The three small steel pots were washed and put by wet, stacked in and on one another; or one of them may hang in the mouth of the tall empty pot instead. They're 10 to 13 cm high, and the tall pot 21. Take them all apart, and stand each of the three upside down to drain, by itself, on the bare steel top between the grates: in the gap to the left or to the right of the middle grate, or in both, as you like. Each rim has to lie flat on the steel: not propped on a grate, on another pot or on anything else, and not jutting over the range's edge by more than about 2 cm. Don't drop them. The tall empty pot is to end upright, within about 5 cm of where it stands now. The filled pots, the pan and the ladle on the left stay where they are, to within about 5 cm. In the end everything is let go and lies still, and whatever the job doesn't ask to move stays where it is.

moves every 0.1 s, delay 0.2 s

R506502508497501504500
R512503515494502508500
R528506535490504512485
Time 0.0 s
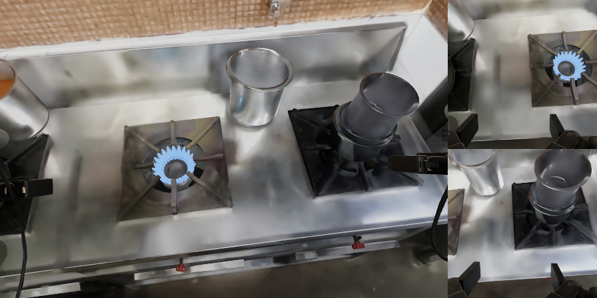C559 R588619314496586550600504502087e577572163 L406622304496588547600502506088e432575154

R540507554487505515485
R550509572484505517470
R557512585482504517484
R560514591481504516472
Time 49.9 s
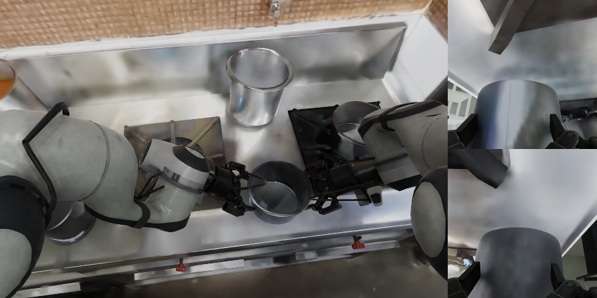C559 R552696328423564495512506401087e569558265 L523696327577563496508496600088e430566268

R473481488497498505500 L521484487501501495500
R473472486505498505500 L522475485509502494500
R472463484514498506500 L523465483517502493500
R469455482521498508500 L524458483524504491500
R465450481525499511500 L522454482528505492500
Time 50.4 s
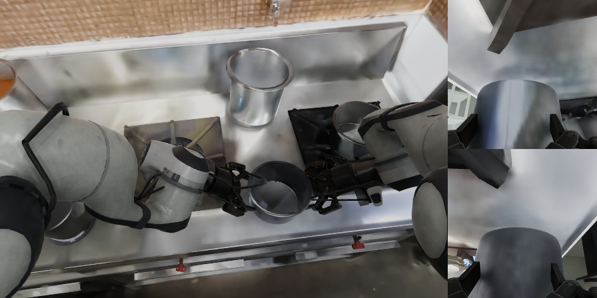C559 R553695328424565499513514402087e571556260 L524694327579561501507488599088e430564266

R460449481526499513500 L521455484529506491500
R458451483526497514500 L520457486529507490500
R456454485526496515500 L521460488529508488500
R456456488526494515500 L522461490528510487500
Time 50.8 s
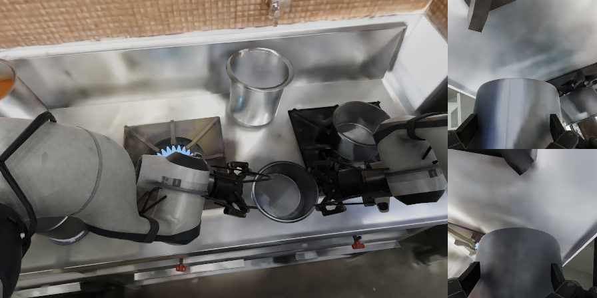C559 R553688328423562515512537408087e577552252 L525687327582556514509464593088e430560261

R457458490526493515500 L523463491528511486500
R457459491526491515500 L524464492528512485500
R456460492526489516500 L524466494528513485500
R457461493526488516500 L522467495527513485500
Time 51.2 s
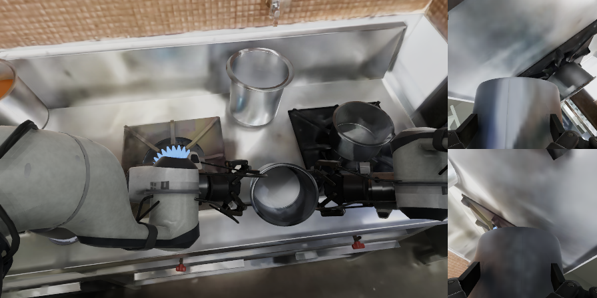C559 R552682329418550530510563423087e581550246 L524680329588543521512438577088e428558257

R457464495525487515500 L523469495527514485500
R459468496525486515500 L524472495526515485500
R460473498524485514500 L526475495525517485500
R462477501523484513500 L526478496524518486500
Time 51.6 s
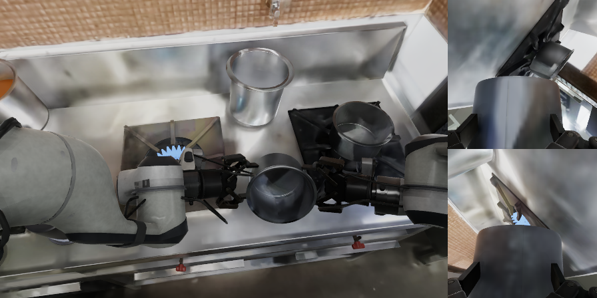C559 R549675331414536535510580441088e581551248 L522675332593531521513420559088e426558258

R463479504523482511500 L527481498524519486500e492521531
R464481507523481510500 L528483500525519486500
R463482508523480509500 L528486502525520487500
R463484508522479508500 L528488503525520489500
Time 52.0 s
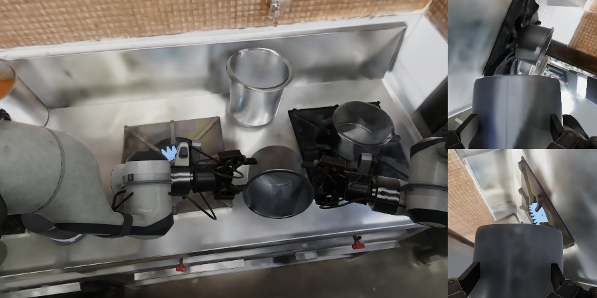C559 R547671334408521532510594468088e577555259 L521670334598518512513407534088e422562263

R463485507522479508500 L529490504525520490500
R463485506522478507500 L529490505526520491500
R464486505522477505500 L529491505526520492500
R464487504522475504500 L529491506527520493500
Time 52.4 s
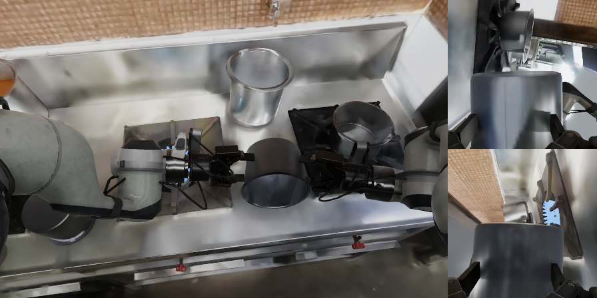C559 R546669338404514525511599490088e575560268 L520668337599512500512402513088e419566269

R465487502521474502500 L529492508527519494500
R466488500521473501500 L530492507527519494500
R467490501520473499500 L531493506526519495500
R468491501520473497500 L531494506526519495500
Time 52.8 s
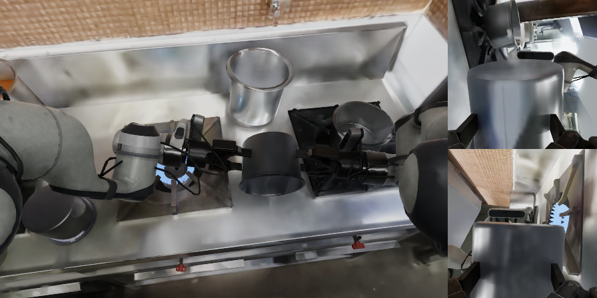C559 R544668344401511513513598516088e573566276 L518668343598514487512402487088e418571274

R469492501520473496500 L531495507526518496500
R469493500520474495500 L530495509527517496500
R469495500520475494500 L530495511527515496500
R468498499519475493500 L530495514528514496500
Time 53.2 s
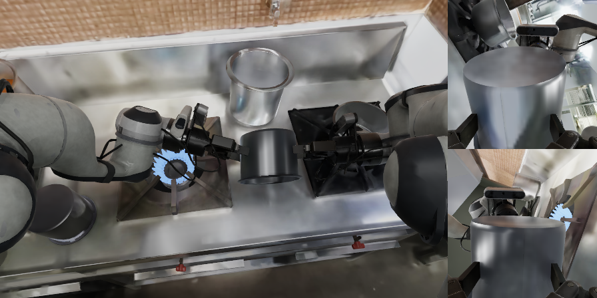C559 R543668350401517500516590541088e572569279 L517669346595521476510408462088e419575277

R468501498519476491500 L530496516528513496500
R468504498519477489500 L530496518529512497500
R469507499519479488500 L531496520529510497500
R468509500519480487500 L532496521530510497500
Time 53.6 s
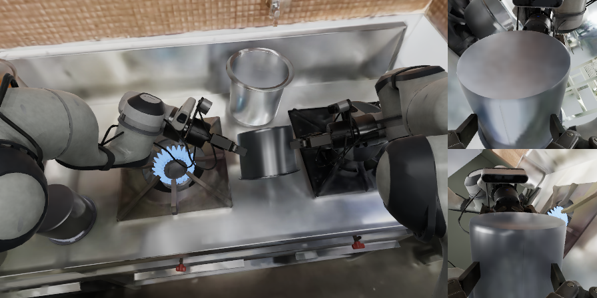C559 R541668356405529491516574566088e570571281 L515672351590533470508422437088e421577279

R469512501520482487500 L532496521530508497500
R469513502520484487500 L533497520530508496500
R469514502521487487500 L533498518530507496500
R469514503522488488500 L534499516530507496500
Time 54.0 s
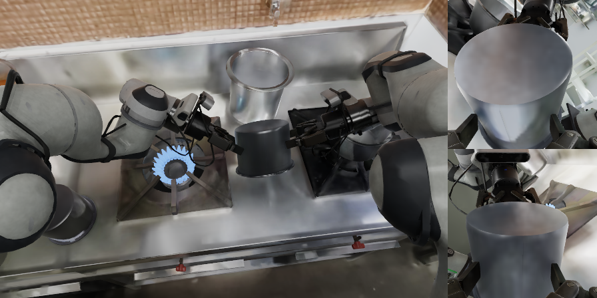C559 R540671361410542489517556581088e568571280 L513675357586544475507440420088e422577280

R469515504522490489500 L534501514530507495500
R469516503523491490500 L534503511530507495500
R468518500522493492500 L535506507529507494500
R467516499520494495500 L536506502526506493500
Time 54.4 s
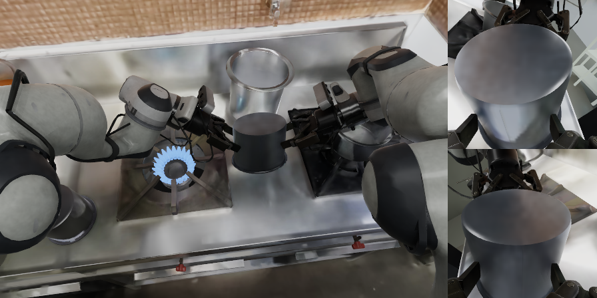C559 R540678367417556496516531594087e565570279 L512680366584553486506465407088e424578280

R466510498517496498500 L536505499522505492500
R466501495511497501500 L536498494515504492500
R466496494507497503500 L536496492511504492500
R465493493505497504500 L536494492509504492500
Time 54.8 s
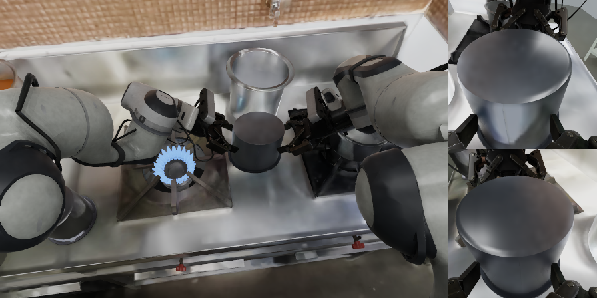C559 R540686370423563506516511598087e563569278 L511686370583556495504486401088e424579281

R465493494505497505500 L535494492508504492500
R465494494504496505500 L535495491508503492500
R465495494504496505500 L534496491507503491500
R465495494504496505500 L534497491507503492500
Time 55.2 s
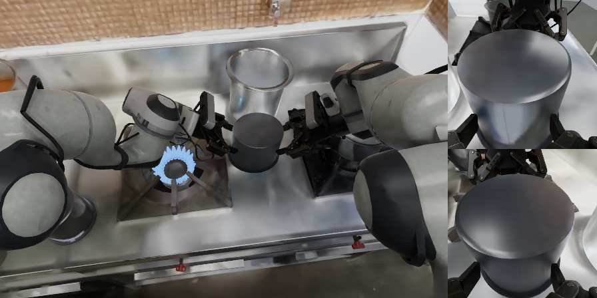C559 R540689371423563510516505599087e562569278 L511688371583556498503492400088e424580282

R464496494503496505500 L533496491507503492500
R464494494502496505500 L533494491505503492500
R465491493501496505500 L533491490504503492500
R465489493500496505500 L533488490503503492500
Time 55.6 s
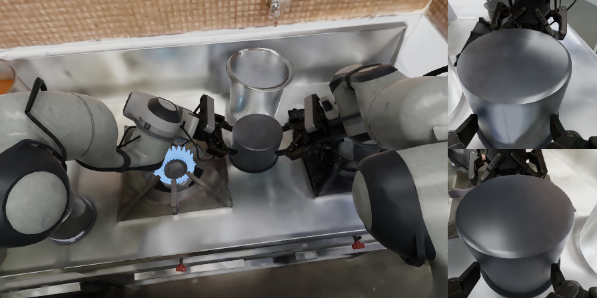C559 R540691371424563512516501599087e562570278 L511691372583556500502496400088e424581282

R466488493500496506500 L533487490503502492500
R467488493500496506500 L533486490503502492500
R467488493500496506500 L533486490503502492500
R467488493499496506500 L533487490503502492500
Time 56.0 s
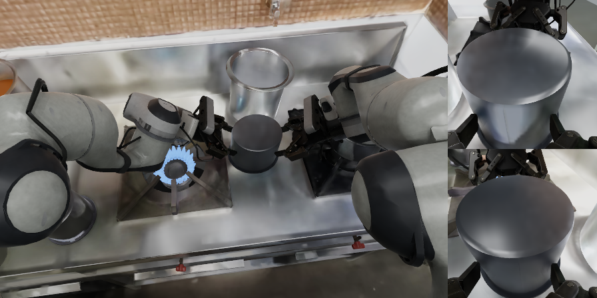C559 R539691371424563513516500599087e562570278 L511691372583556500502497400088e424581283

R467488493499496505500 L533487489503502492500
R467488493499496505500 L533487489503502492500
R467488493499496505500 L533487489503503492500
R467488493499496505500 L533486489503503493500
R467488493499496505500 L533486489503503493500
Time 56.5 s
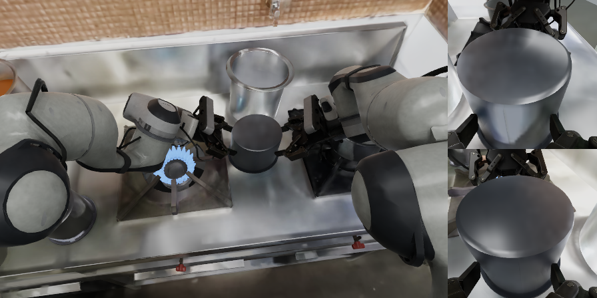C559 R540691371424563513516500599087e563571279 L511692372583556500502497400088e424582283

R478499498499496506500 L538493497503503493500
R489510504499496507500 L543500506503503494500
R491513505499496507500 L543504507503502494500
R490515506499496506500 L541505508503502494500
R486513504499496505500 L533506506503502495500
R483508502499496504500 L525504505503502496500
R483504501499496503500 L518503505503501497500
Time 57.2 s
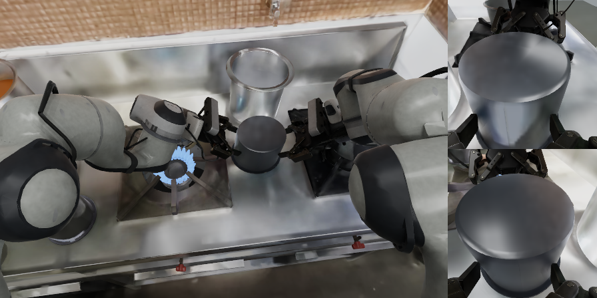C559 R544697373423562513516500599087e563574282 L515695374584555500502497400088e425585285

R486504500499497502500 L514502504503501498500
R493507498498498501500 L508504504504501499500
R500510498498498500500 L502506506504500500500
R507506496 L494502506504500500500
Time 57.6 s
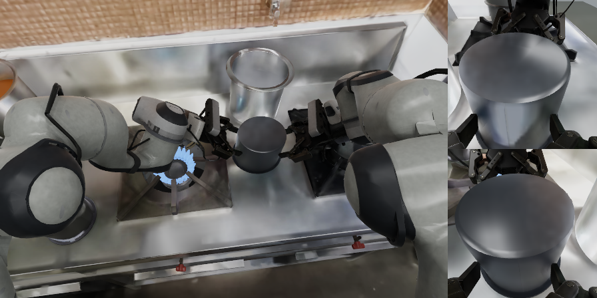C559 R544698374422562513516500599087e563575284 L515696374584554500502497400088e425587286

R514503495 L485498506504500500500
R521495494 L476493504500498500500
R526486493 L469488501497496500500
R531471491495501499500 L469478491483487500500
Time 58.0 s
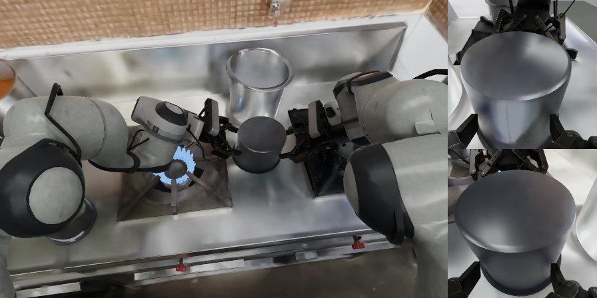C559 R546699374423562513517500599087e564576284 L513697375584555501503497400088e425586286

R533457488491503498500 L472471480470479500500
R540441487484508496496 L481467466458471501500
R545431487480511496495 L490465457452467501500
R554430488477515495487 L497468450450464501500
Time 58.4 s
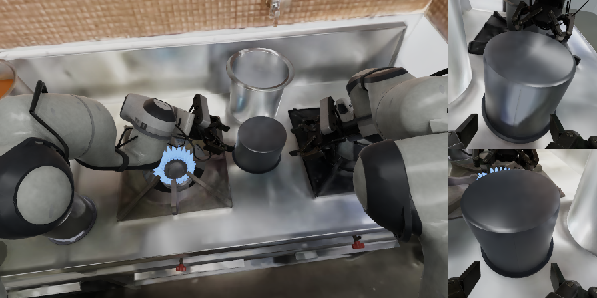C559 R557690374425565513522506597085e568571281 L506691374584554501523467408088e423581282

R561436489476517495491 L501474446449462502500
R567449491474520494481 L503481444448462502500
R572460493473521493489 L504487443448461502500
R575472495472522492479 L503494444449461503500
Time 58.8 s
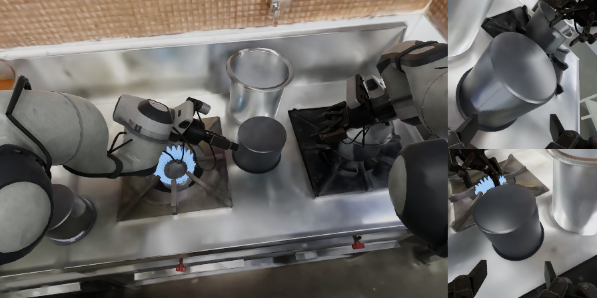C559 R572673374430570513537521591074e573566275 L509684363584555501546431445088e425571274

R577479497472523491489 L502498445449460503500
R579486500472524491480 L501502446450460503500
R582494502472525490490 L500504447450459503500
R583502504472526489484 L499506448450459502500
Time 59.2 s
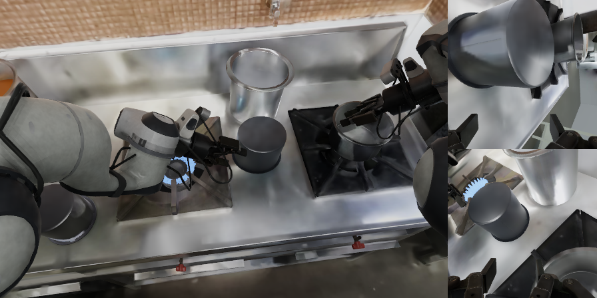C559 R593663376437576513559536572053e578565275 L512683348583556502555417509088e428564266

R584508505471526489493 L498508449450459502500
R583512507471528488492 L495509452450459502500
R582513508471529487500 L493510455450458502500
R577515508472531487500 L490508462451459502500
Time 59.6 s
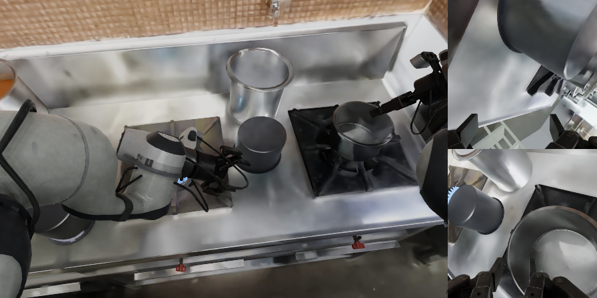C559 R619663380447584512580545540036e585572282 L515686333582557504535444575088e431559260

R571515506473531486500 L488507468452460502500
R555514502477527487500 L487503478461466502500
R542513497480523489500 L487500487469472502500
R526508494485515491500 L489498492482481502500
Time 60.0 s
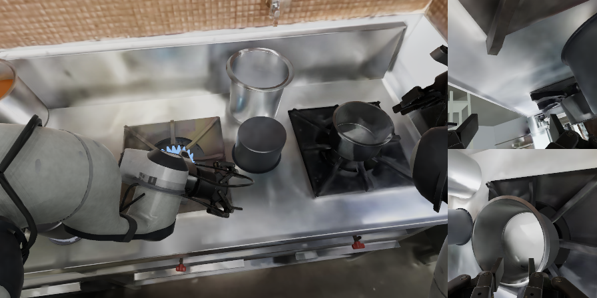C559 R636667383457590510590542509035e589580288 L514689325581558505506484599088e432558257

R517503492488509494500 L491497495491488502500
R512499492491504495500 L492497496497493502500
R510497491493503495500 L492498496500495502500
R510497490493502496500 L492498496501496502500
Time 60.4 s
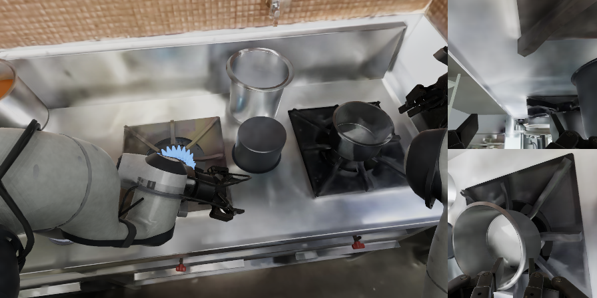C559 R640669385461592507592539496035e591584290 L513689324581559505493501600088e432557256

R509497489493502496500 L492498496501496502500
R509497489493502496500 L492498496501496502500
R509497489493502496500 L492497497501497502500
R509497490493502496500 L492497497502497502500
R509497490493502496500 L492497497502497502500
R507498492495501497500 L492497497502497502500
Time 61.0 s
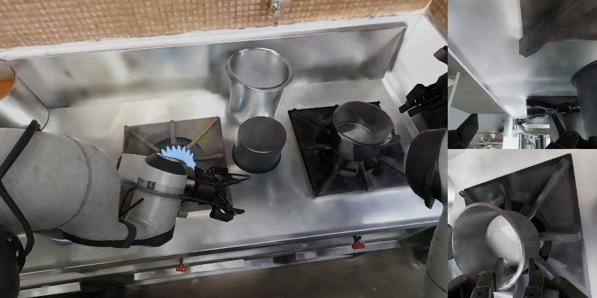C559 R641669384462592506592538495035e591584290 L513689324581559505493501600088e432557256

R505499493495501498500 L492497497502497502500
R505500493495501498500 L492497497502497502500
R505500493495501498500 L493497496502497502500
R506500494496501498500 L495498496
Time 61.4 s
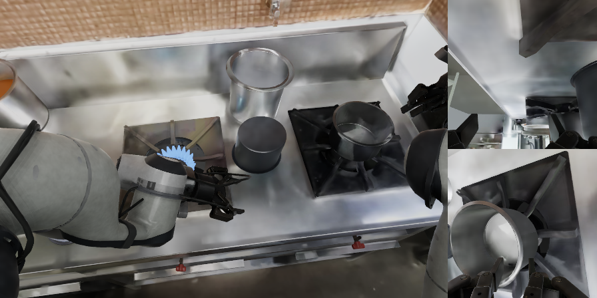C559 R641669384463593506593537494035e591584290 L512689324580560507490501600088e432556254

R506500494496501498500 L497498497
R506499494496501498500
R505499494496501498500
R505499494496501498500 L500501502
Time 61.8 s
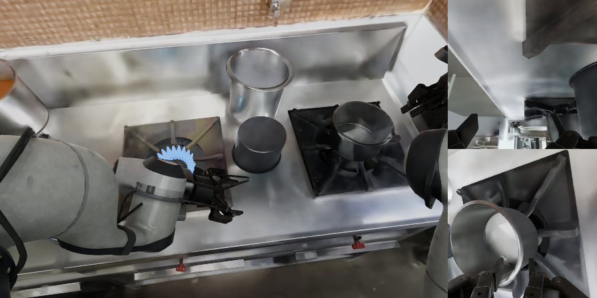C559 R641669384463593505593537494035e591584290 L512688322579561508489500599088e432555252

R505500494496501498500 L500501502
R505499494496501498500
R505499494496501498500
R505499494496501498500
R505500494496501498500
R505499494496501498500
R504499496497501498500 L500502500
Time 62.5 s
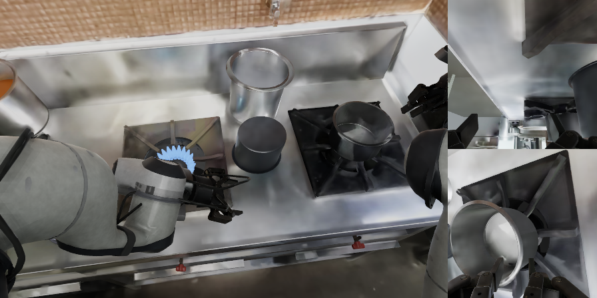C559 R641669383463593505593537493035e591584290 L511688323579560509489499599088e432555252

R504499496497501498500 L500502500
R504500496497501498500 L500502500
R504500496497501498500 L501502500
R500509496496501498500 L501502500
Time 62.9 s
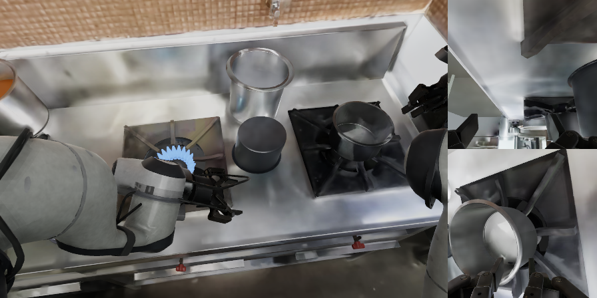C559 R641669383464593504593537493035e591584291 L511688323579560509489499599088e432555252

R496518495495501497500 L501502500
R490534495495501497500 L501502500
R485546496495501496500 L501502500
R484548497496501496500 L501502500
R485544496497501497500 L501502500
R489533495498502498500 L500502500
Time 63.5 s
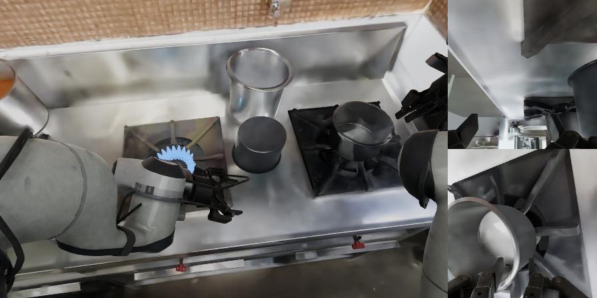C559 R638681383465594501593535492035e589587292 L511688323579560509489499599088e432555252

R492525495 L500502500
R496513496500502499464
R497506497501502499464
R498502497501501499465
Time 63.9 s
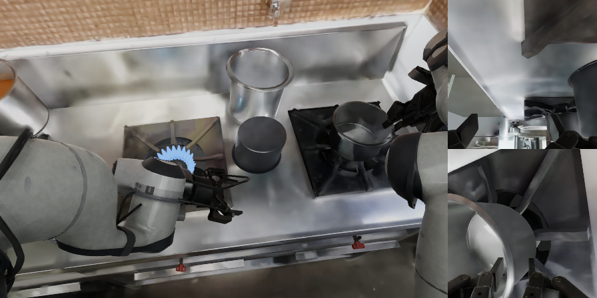C559 R635688382466594499594534491035e587589294 L511688323579560509489499599088e432555252

R498501498501501499480
R496501497500501499488
R496501496500501500488
R496501496500501500488
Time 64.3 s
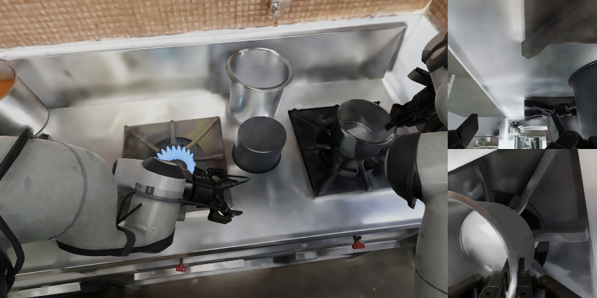C559 R636688383466594500594533491012e587589294 L511688322579560509489499599088e432555252

R496501496
R496501496 L501500502
R496501496 L501499502
R496501496 L501499502
R495492497 L501499502
R495482497 L501499502
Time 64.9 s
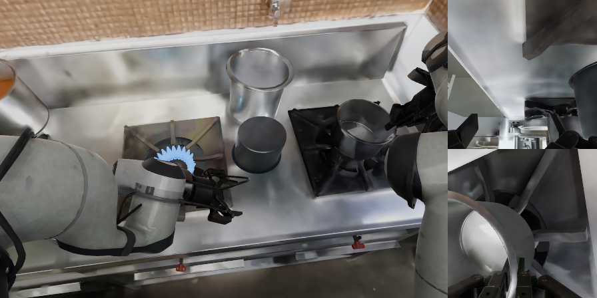C559 R636688382467594500594533491012e587588294 L511689322579560509489499599088e432555252

R495464498 L501499502
R497447499 L501499502
R499449499 L501499502
R499457499 L501499502
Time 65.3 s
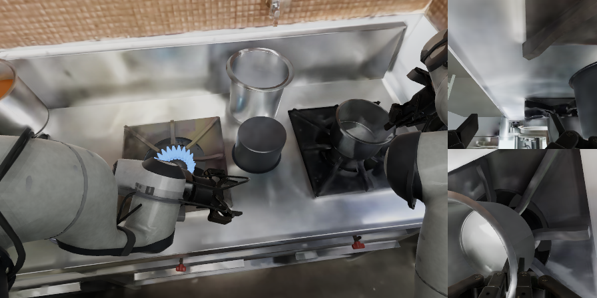C559 R635684382467595500594532490012e586586292 L511689322579560509489499599088e432555252

R500471499 L501499502
R501483498
R501489498
R501490498
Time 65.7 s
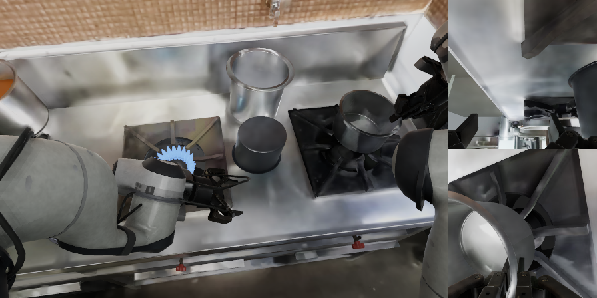C559 R634677383467594501594533490012e586583290 L511688323579560509489499599088e432555252

R501490498
R501489499
R501489499
R501489499
R501489499
R501489499
R501489500
R502489501
R502491502
